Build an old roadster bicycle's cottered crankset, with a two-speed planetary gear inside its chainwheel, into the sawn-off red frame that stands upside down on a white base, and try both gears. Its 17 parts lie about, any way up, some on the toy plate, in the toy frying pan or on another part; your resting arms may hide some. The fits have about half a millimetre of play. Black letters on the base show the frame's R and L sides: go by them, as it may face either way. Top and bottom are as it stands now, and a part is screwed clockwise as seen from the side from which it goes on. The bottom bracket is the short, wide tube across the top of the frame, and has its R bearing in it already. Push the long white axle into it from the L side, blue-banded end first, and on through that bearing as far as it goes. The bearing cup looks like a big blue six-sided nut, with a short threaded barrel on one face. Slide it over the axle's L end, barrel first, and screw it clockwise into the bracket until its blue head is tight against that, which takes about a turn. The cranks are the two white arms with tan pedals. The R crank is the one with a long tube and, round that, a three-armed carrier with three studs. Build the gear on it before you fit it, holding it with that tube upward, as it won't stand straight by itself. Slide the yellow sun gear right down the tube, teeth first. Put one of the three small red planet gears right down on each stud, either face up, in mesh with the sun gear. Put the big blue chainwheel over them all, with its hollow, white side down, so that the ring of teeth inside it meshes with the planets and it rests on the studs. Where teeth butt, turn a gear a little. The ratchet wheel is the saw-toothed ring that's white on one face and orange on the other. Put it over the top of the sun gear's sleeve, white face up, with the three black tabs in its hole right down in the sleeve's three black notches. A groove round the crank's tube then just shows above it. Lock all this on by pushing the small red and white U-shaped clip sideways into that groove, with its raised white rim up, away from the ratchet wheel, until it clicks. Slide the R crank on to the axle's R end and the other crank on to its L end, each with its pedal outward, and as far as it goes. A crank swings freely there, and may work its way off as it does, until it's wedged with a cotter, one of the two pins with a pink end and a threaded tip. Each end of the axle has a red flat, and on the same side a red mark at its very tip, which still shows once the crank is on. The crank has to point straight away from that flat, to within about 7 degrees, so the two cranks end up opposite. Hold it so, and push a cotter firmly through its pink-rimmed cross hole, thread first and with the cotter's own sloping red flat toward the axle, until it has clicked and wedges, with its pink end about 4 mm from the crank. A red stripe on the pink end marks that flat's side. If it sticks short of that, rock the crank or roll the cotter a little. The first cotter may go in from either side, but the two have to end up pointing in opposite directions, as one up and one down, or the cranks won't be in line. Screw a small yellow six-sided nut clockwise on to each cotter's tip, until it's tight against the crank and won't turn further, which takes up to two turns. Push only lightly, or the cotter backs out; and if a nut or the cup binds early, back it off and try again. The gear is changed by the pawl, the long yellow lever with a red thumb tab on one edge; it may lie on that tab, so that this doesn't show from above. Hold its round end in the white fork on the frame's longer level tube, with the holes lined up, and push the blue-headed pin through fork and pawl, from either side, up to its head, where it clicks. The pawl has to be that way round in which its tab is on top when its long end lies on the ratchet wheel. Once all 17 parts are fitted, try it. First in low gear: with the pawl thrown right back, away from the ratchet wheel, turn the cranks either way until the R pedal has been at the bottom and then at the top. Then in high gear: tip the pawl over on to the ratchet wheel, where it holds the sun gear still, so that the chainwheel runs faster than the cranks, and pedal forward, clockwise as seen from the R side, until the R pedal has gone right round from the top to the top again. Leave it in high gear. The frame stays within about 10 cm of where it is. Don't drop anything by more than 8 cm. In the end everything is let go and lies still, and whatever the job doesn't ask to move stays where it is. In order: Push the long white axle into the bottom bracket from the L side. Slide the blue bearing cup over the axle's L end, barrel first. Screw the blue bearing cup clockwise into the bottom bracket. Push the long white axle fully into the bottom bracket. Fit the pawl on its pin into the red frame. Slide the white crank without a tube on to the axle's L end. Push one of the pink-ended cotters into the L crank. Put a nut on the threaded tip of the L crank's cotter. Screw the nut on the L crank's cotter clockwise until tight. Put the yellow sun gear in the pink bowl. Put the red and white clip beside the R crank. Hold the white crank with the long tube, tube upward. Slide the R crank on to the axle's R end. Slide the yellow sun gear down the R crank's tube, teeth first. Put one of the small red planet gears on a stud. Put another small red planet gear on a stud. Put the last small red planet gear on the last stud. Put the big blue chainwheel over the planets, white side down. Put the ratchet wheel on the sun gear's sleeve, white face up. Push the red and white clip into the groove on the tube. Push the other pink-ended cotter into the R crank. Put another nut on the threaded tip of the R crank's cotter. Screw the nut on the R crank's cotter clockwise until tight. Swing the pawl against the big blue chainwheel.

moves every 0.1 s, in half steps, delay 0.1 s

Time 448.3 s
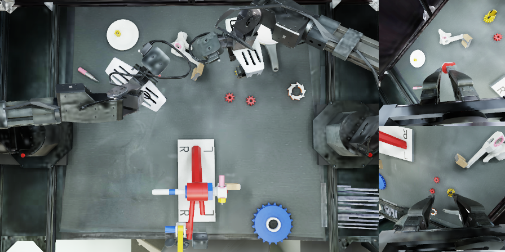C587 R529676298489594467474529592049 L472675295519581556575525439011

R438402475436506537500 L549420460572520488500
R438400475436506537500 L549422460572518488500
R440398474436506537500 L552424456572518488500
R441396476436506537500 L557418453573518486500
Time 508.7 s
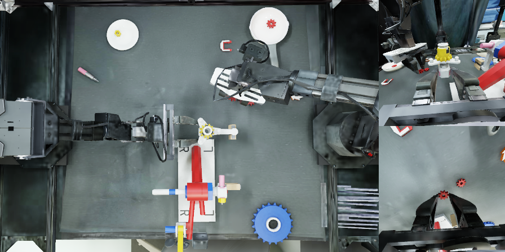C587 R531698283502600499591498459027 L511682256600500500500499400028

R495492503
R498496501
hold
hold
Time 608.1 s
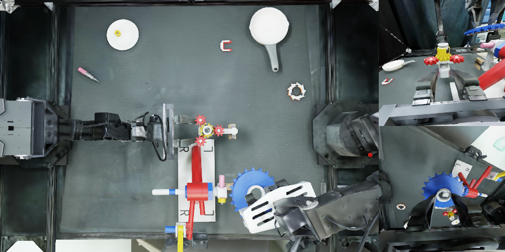C587 R537658218485599494407484467040 L511682256600500500500499400028

R451478567502526495500
R463488552502520495500
R463492550502518495500
R457494557503520492500
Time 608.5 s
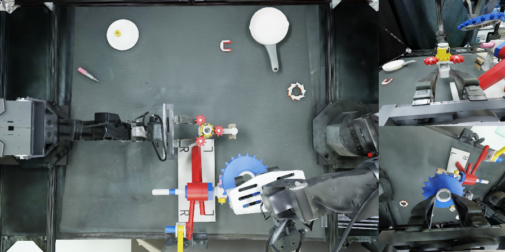C587 R531653227486599496403485479040 L511682256600500500500499400028

R448494571502524490500
R463498555501518493500
R463504552500518491500
R458506559501518488500
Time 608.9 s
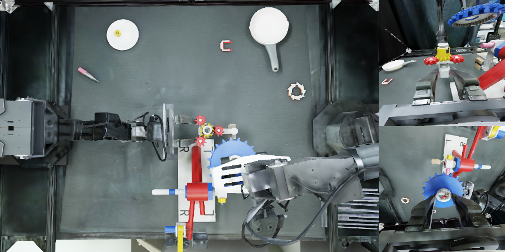C587 R524651236489599498401488490040 L511682256600500500500499400028

R450508570500522487500
R465508556500516491500
R466516553500516491500
R465524547499512489500
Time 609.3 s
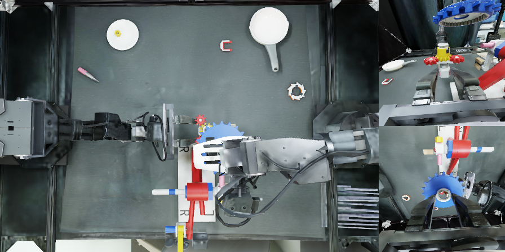C587 R517652246494600500400494500040 L511682256600500500500499400028

R467526550500514487500
R472522547499512489500
R480518537500510491500
R488520524500506496500
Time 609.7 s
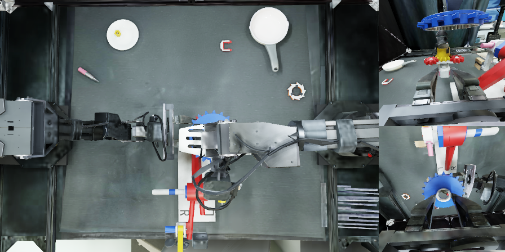C587 R512655252499600500400499506040 L511682256600500500500499400028

R492526515500504496500
R495526512
R497528513
R500528513500504496500
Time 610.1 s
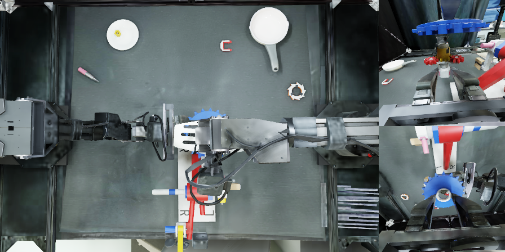C587 R510657253500600500400500507040 L511682256600500500500499400028

R501530515499504494500
R502530513499504494500
R504526512500504496500
R505520511
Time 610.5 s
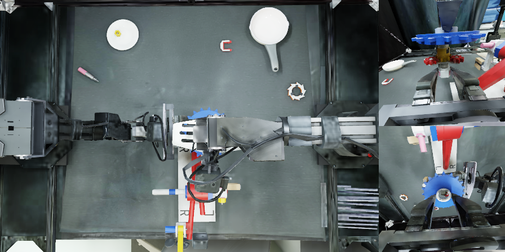C587 R509660254500600500400500508040 L511682256600500500500499400028

R504516509
R504512509
R505512511
R506512508
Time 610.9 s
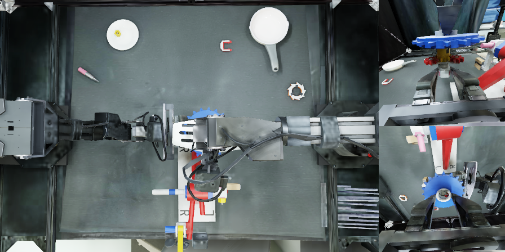C587 R509661254500600500400500508040 L511682256600500500500499400028

R504508509
R503506505
R502504504
hold
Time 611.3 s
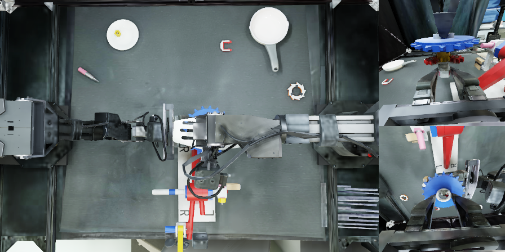C587 R510662255502600500400502509040 L511682256600500500500499400028

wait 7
R498506501
R496510502498500501500
R498510501
R498510501
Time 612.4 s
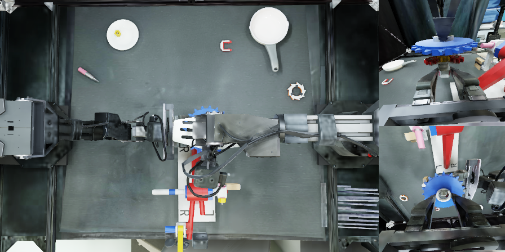C587 R510663256502600500400502510040 L511682256600500500500499400028

R498512501496500502500
R497510499
R497506499
R500500500
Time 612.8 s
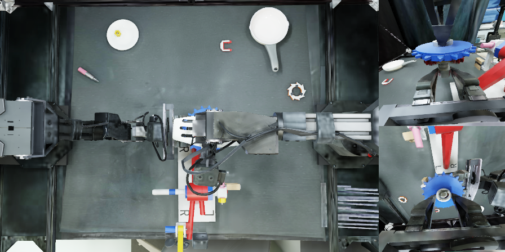C587 R509665256501600499401501510040 L511682256600500500500499400028

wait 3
R500502500
R500506500
R499510498
R502512499
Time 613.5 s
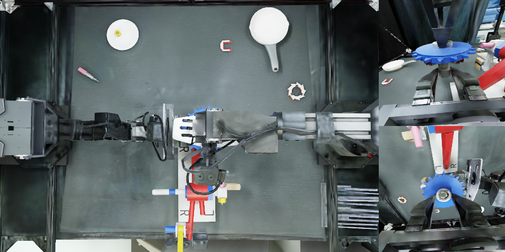C587 R509666256501600498400501510040 L511682256600500500500499400028

R501512497
R499514498
R499510498
R499506498
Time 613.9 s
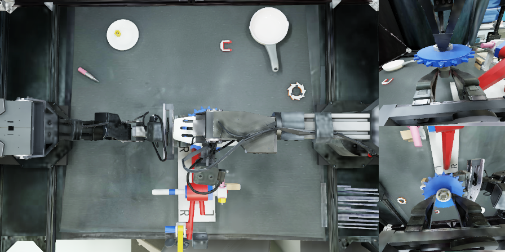C587 R509667256501600498400501510040 L511683256600500500500499400028

hold
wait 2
R499500498500486500500
R499504498500474500500
R500506500500474500500
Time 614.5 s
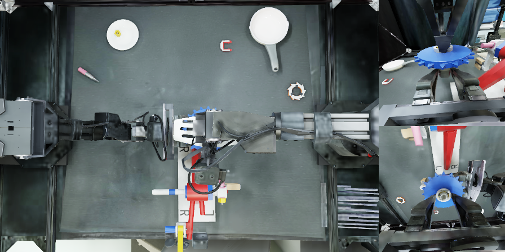C587 R509668256501600498400501505040 L511682256600500500500499400028

R499508498500480500500
R499508498500494500500
R499510498500506500500
R499512498500520500500
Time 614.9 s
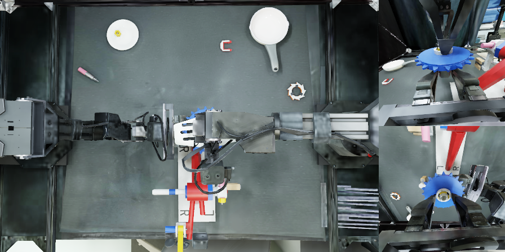C587 R509669256502600498400501495040 L511682256600500500500499400028

R500510500500530500500
R499508498500534500500
R498506501500536500500
R499506498501528497500
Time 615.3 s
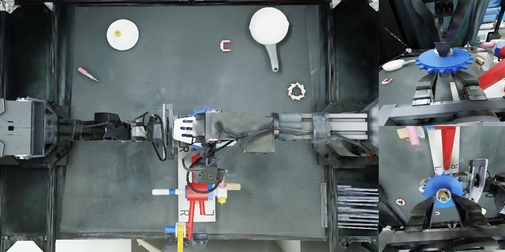C587 R509670256501600498401501513040 L511683256600500500500499400028

R500504500501522497500
R499502498500506500500 L502496499
R500504500500494500500
R499502498500480500500
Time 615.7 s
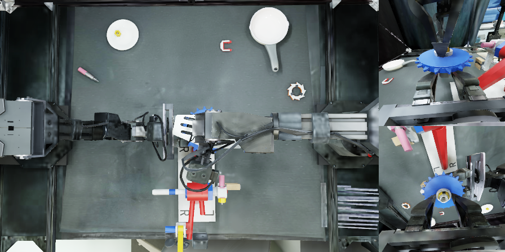C587 R509670256500600498403501523040 L511683256600500500500499400028

R502504499502470499500
R502502499499480498500
R500502500500490500500
L502496499
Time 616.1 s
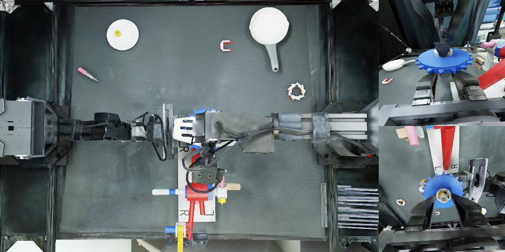C587 R509670256501600498401501511040 L511683256600500500500499400028

hold
R500500500
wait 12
R500500500500500500514
R500500500500500500513
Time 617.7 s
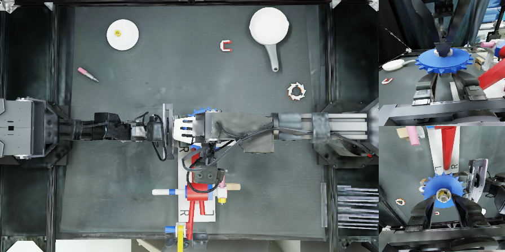C587 R509670256501600498400501510042 L511683256600500500500499400028

R500500500500500500508
hold
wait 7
R504470503
R508440507
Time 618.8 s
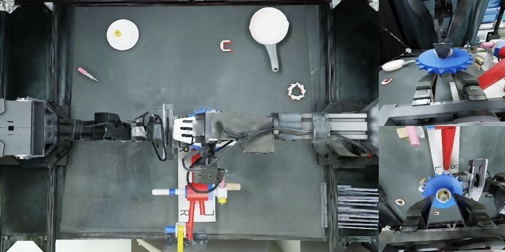C587 R509670256501600498400501510052 L511683256600500500500499400028

R533442517502500504500
R555456529502500508500
R570474537502500508500
R549488527
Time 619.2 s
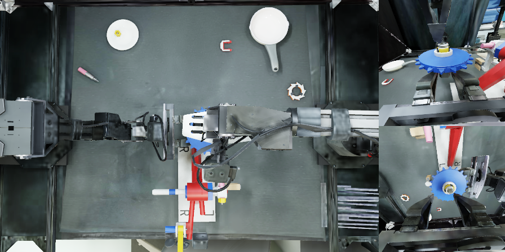C587 R516663259501600498400501509052 L511682256600500500500499400028

R551498526501502506509
R563510527503500505509
R573512535503502505505
R554508527
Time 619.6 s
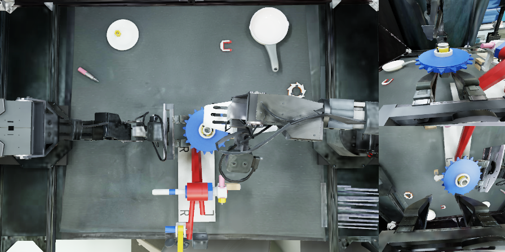C587 R526663264498600499400498509060 L511682256600500500500499400028

R554514527502504504500
R561520528503502505500 L498502496
R571526534503504505500
R551520526
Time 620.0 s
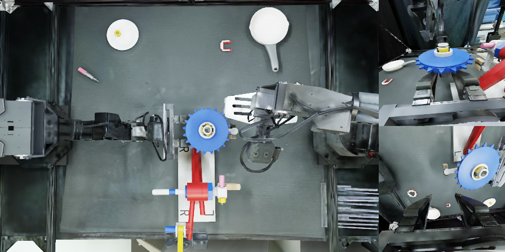C587 R537666268495600500401495510060 L511682256600500500500499400028

R552524523502506504500
R558530527502506504500
R568536533504508503500
R548526525503508501500
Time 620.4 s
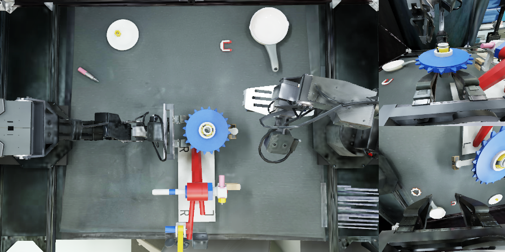C587 R547669273492600501401492513060 L511682256600500500500499400028

R549532522502508499500
R557538525502510499500
R565544532503512501500
R549534522502510499500
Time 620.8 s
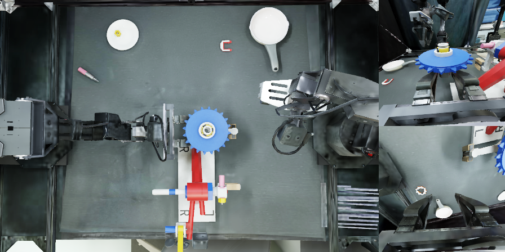C587 R556674278491600503402491518060 L511682256600500500500499400028

R547536523501512497500
R555544521500514496500
R564550530500516496500
R548540520500512496500
